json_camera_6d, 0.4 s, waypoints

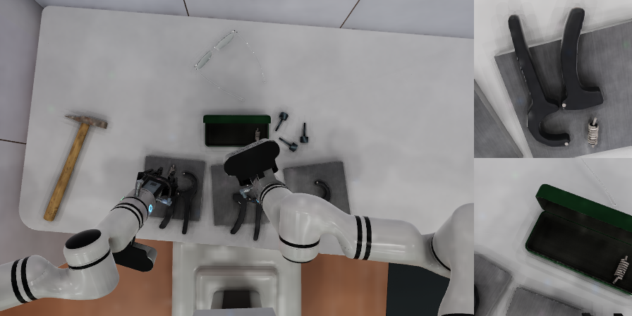R 35 17 787, -16 -27 95, 92 -39 4, 23. L -164 38 785, 13 -33 94, -94 -33 2, 22. Camera 868, 0 -6 -100
{"right": {"position": [0.035, 0.017, 0.787], "rotation": [-0.355, -0.882, -0.309, 0.922, -0.386, 0.041], "gripper": 0.023}, "left": {"position": [-0.164, 0.038, 0.785], "rotation": [-0.304, 0.886, 0.352, -0.944, -0.330, 0.018], "gripper": 0.022}}

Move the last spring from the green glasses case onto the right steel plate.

{"right": {"position": [0.049, -0.028, 0.794], "rotation": [0.072, -0.972, -0.224, 0.997, 0.073, 0.002], "gripper": 0.023}, "left": {"position": [-0.164, 0.037, 0.785], "rotation": [-0.303, 0.886, 0.351, -0.944, -0.330, 0.019], "gripper": 0.023}}
